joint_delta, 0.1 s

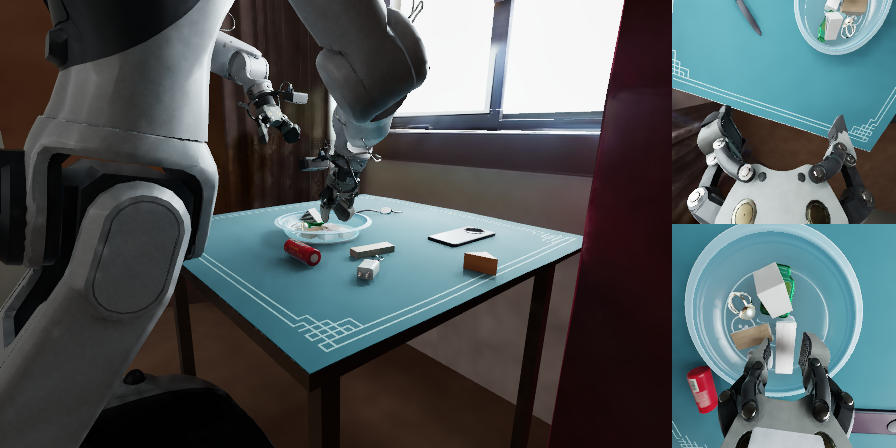R joints -48 -75 26 -75 -61 -37 56, 360 41 42, 0 41 -91, 100 0 0, 41. L joints 18 -16 -4 -92 34 -47 -26, 399 325 202, 15 -45 -88, -95 -32 0, 120. Camera -192 -656 259, 61 75 -25, 78 -63 0

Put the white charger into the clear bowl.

R502505505478517504526501 L500500500500500500500501
